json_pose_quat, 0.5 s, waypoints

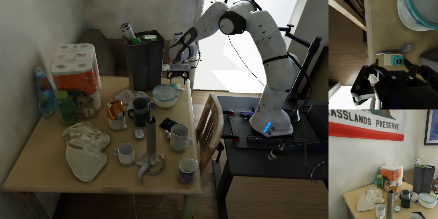R 463 -384 27, -2 11 -99, 100 1 -2, 88. Camera 529 982 1000, 1 -75 -66, -100 -3 2
{"arm": {"position": [0.463, -0.384, 0.027], "rotation": [0.049, -0.701, -0.711, -0.032], "gripper": 0.088}}

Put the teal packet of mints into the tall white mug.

{"arm": {"position": [0.472, -0.390, 0.010], "rotation": [0.037, -0.696, -0.716, -0.037]}}
